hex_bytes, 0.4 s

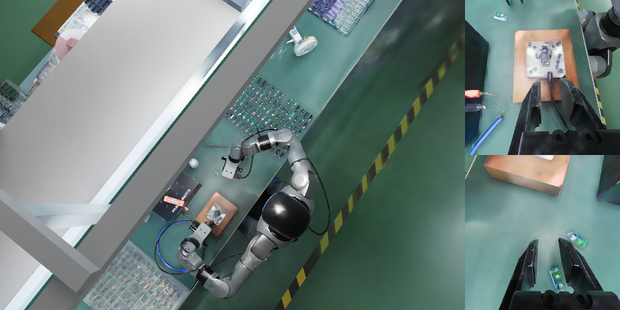R -22 1433 136, -26 79 -55, -93 -5 36, 26. L -101 1394 -77, 45 70 55, 78 -1 -62, 22. Camera 1460, 0 99 15, 100 0 0

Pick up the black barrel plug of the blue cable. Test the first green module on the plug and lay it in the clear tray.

7E384F7EB672892B40B18800800800800800800BB5
